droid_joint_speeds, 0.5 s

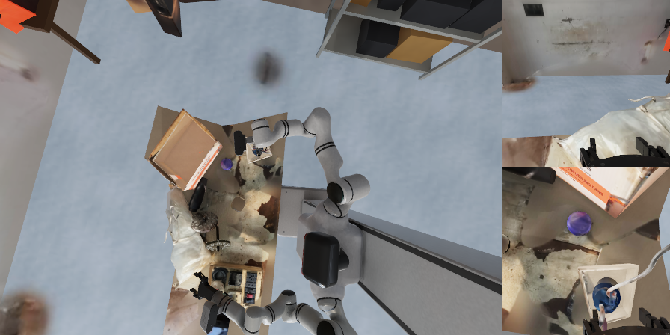R joints 25 66 -88 -89 -109 -109 185, 288 -398 165, 0 -1 -100, 18 -98 0, 64. L joints -28 -121 66 108 165 78 -175, 516 250 216, 81 -8 -59, -11 -99 -1, 64. Camera 308 -239 1155, 0 -5 -100, -100 -9 0

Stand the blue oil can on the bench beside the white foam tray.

[0.00, 0.17, -0.26, -0.33, -0.30, 0.06, 0.35, 0.00, 0.00, 0.00, 0.00, 0.00, 0.00, 0.00, 0.00, 0.00]
